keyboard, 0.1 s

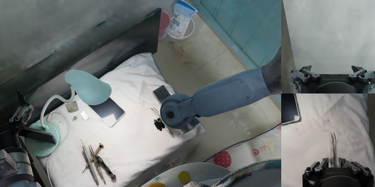R 80 1198 278, -7 99 11, 84 0 54, 26. L -355 823 257, -40 29 87, 91 2 41, 104. Camera 1284, 0 95 31, 100 0 0

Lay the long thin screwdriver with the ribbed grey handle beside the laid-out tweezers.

R> a1 r9 s2
